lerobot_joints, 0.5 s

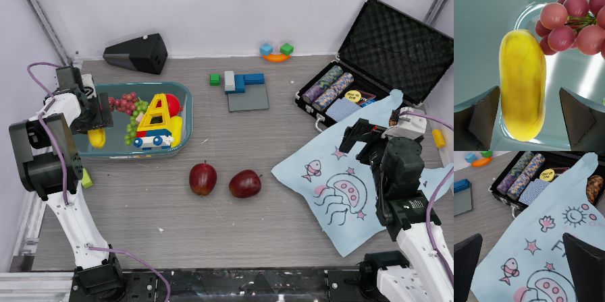R joints 6 41 28 -1 12 17, 302 -295 218, 97 -10 -23, -15 -96 -23, 85. L joints 14 121 85 -26 1 0, 457 419 30, 46 9 -88, 23 -97 2, 65. Camera -172 14 970, 50 2 -87, 0 -100 -2
{"right_j1.pos": 6.5, "right_j2.pos": 40.8, "right_j3.pos": 27.9, "right_j4.pos": -1.2, "right_j5.pos": 11.9, "right_j6.pos": 17.1, "right_grip.pos": 100, "left_j1.pos": 14.0, "left_j2.pos": 120.9, "left_j3.pos": 84.7, "left_j4.pos": -26.2, "left_j5.pos": 1.1, "left_j6.pos": 0.4, "left_grip.pos": 76}

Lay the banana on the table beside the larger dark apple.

{"right_j1.pos": 6.5, "right_j2.pos": 40.8, "right_j3.pos": 27.9, "right_j4.pos": -1.2, "right_j5.pos": 11.9, "right_j6.pos": 17.1, "right_grip.pos": 100, "left_j1.pos": 14.0, "left_j2.pos": 120.4, "left_j3.pos": 85.0, "left_j4.pos": -27.8, "left_j5.pos": 0.8, "left_j6.pos": 0.9, "left_grip.pos": 0}
